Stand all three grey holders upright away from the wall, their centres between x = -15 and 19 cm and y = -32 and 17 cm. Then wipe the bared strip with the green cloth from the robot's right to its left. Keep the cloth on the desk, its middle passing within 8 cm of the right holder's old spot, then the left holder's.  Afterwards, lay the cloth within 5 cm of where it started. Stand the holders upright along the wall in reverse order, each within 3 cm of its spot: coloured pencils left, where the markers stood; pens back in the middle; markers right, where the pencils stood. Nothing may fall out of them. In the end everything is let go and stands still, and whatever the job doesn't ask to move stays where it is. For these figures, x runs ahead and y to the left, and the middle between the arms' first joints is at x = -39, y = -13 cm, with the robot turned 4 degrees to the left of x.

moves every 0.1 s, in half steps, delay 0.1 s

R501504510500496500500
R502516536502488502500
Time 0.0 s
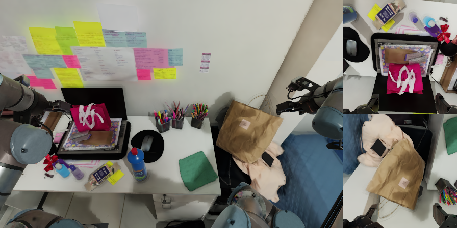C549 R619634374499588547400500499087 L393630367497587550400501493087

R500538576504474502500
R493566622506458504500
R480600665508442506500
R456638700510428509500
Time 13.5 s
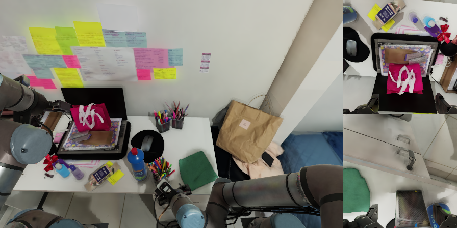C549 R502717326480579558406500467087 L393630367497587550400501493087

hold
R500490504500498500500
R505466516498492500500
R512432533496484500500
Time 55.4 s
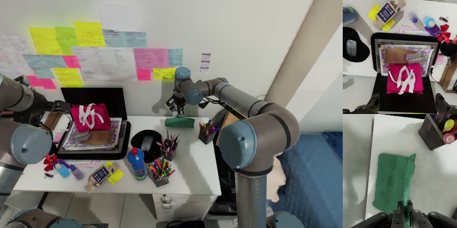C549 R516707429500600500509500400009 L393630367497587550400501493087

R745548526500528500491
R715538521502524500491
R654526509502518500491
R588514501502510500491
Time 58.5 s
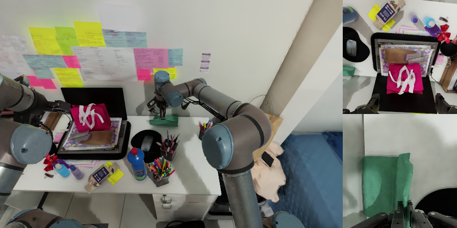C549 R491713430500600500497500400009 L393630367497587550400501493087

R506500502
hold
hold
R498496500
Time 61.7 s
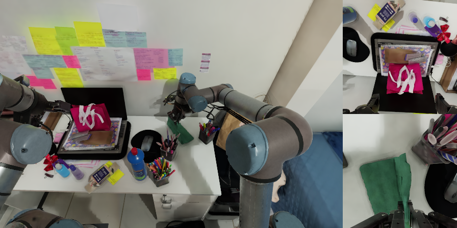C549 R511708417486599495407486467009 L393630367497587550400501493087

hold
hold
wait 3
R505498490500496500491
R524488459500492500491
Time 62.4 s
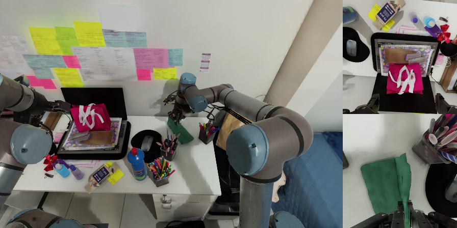C549 R511708417487599495407486467009 L393630367497587550400501493087

R551476415500484500491
R580466362500476498491
R607466314502468498491
R623474277502464496491
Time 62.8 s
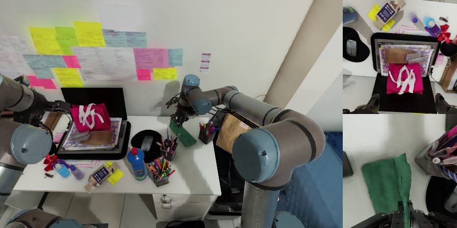C549 R516706409487599495409486462009 L393630367497587550400501493087

R599484317502470498491
R599498307502470496491
R593510311500470498491
R587518319500472498491
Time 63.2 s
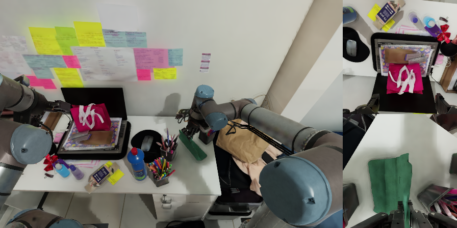C549 R529703385489599494415488450009 L393630367497587550400501493087

R571520350500476498491
R548518395500484498491
R530512438500490498491
R516508467
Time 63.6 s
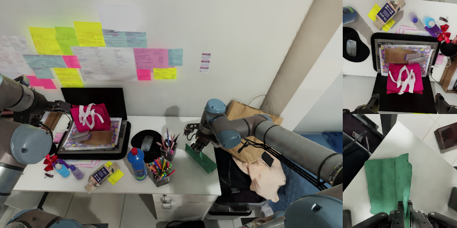C549 R538705366491599493420488441009 L393630367497587550400501493087

R507504484
R502502492
R500502496
hold
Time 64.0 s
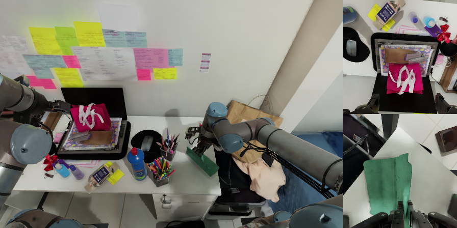C549 R540705363491599493421489440009 L393630367497587550400501493087

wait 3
R500500500500498500491
R500498500502492500491
R498498502502480500491
R498498502504468500491
R498498502506454500491
R496498504508440500491
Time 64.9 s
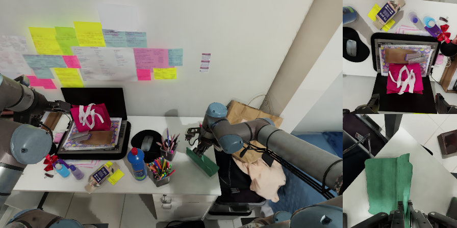C549 R539706363492599493425489434009 L393630367497587550400501493087

R496498504508430500491
R494498504510420499491
R494498504510414499491
R494498504510408499491
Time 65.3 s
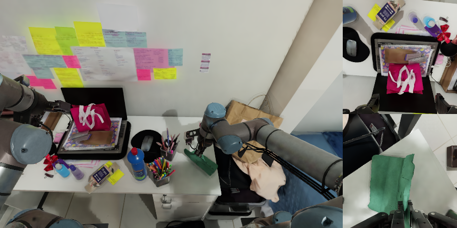C549 R539705363493600495446492416009 L393630367497587550400501493087

R494498504510404497491
R494496504508404496491
R494496504508406496491
R494496504508410496491
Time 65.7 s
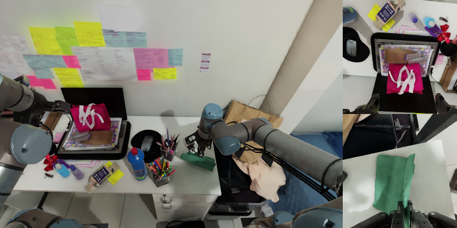C549 R538705364496600497482496402009 L393630367497587550400501493087

R494496504506416496491
R494498502506424496491
R494498502504434496491
R496498502504446496491
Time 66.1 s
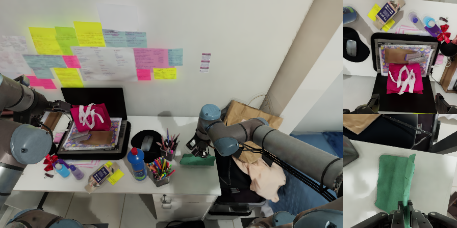C549 R538705364498600498514499401009 L393630367497587550400501493087

R496498502502460496491
R498498502502474498491
R498500502500484498491
R500500502500492500491
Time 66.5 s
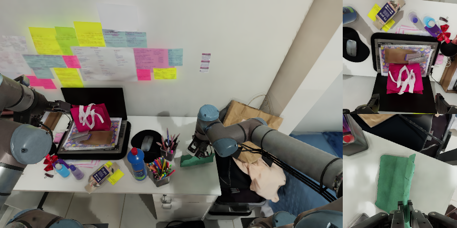C549 R537705364500600500536500407009 L393630367497587550400501493087

hold
hold
hold
hold
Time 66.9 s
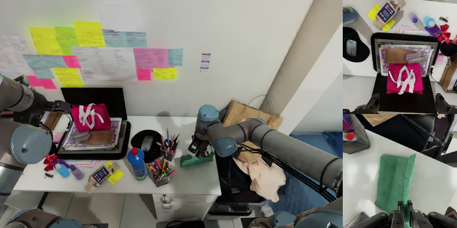C549 R537705364500600500538500408009 L393630367497587550400501493087

hold
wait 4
R503514486
R513552447
R530598396
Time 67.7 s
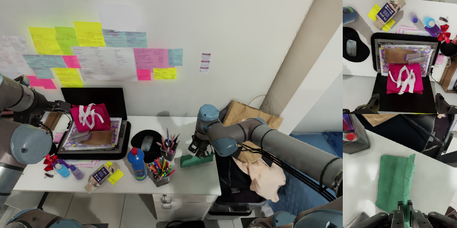C549 R537705364500600500538500408009 L393630367497587550400501493087

R545636346
R554648323
R550630339
R537592382
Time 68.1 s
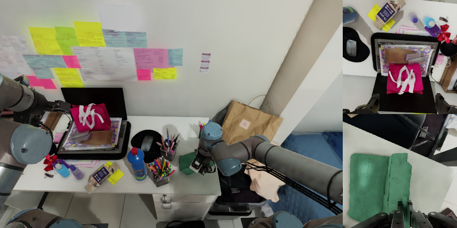C549 R541717351500600500538500407009 L393630367497587550400501493087

R524556425
R512530459
R507514478
R503506488
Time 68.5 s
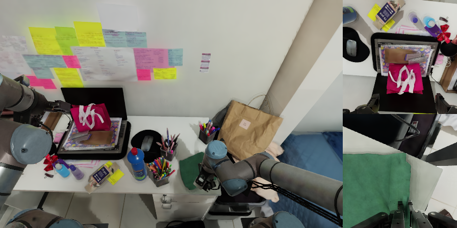C549 R545728338500600500538500407009 L393630367497587550400501493087

R500502494
hold
hold
hold
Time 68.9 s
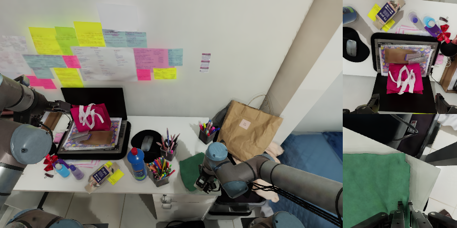C549 R545728337500600500538500408009 L393630367497587550400501493087

hold
hold
R500496502500500500540
R500494502500500500540
R500482502500500500540
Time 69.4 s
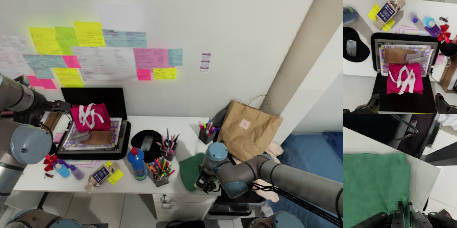C549 R545728336500600500538500408009 L393630367497587550400501493087

R500472500500500500540
R502468500500500500540
R502474500500500500540
R502482500500500500538
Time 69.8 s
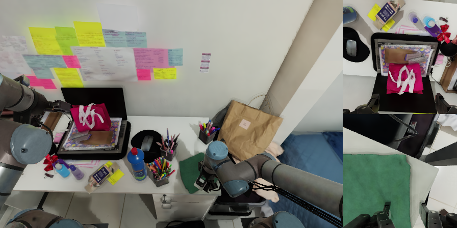C549 R545725337500600500538500408049 L393630367497587550400501493087

R500490500500500500539
R500496500500500500532
R500498500500500500518
hold
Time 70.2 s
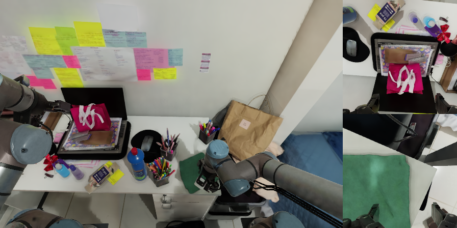C549 R545724336500600500538500408085 L393630367497587550400501493087

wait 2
R500504506500504502500
R495508524502514508500
R491516550505530516500
R487522579506550528500
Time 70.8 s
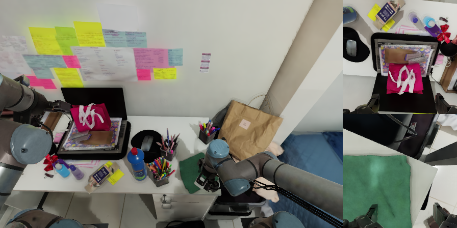C549 R545724338499600500536501407087 L393630367497587550400501493087

R489526612508568539500
R496524642511582551500
R510520669513594559500
R527510686516602565500
